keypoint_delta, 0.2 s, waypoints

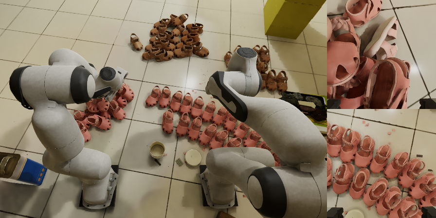R 305 787 505, 1 100 -1, 100 -1 3, 78. L -258 968 670, -5 93 37, 49 -30 82, 78. Camera 1109, 1 88 48, 100 -1 0

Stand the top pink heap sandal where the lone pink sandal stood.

L504520514498501497502498505
